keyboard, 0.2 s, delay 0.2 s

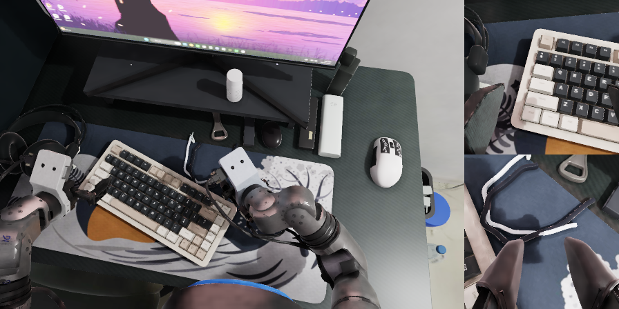R -4 616 197, -41 68 61, 82 -1 57, 33. L -284 572 183, 22 68 70, 96 -1 -29, 82. Camera 670, 0 93 37, 100 0 0

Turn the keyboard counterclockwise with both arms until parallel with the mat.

R> d3 s9 q2 x8 L> d3 f4 w11 k2 j1
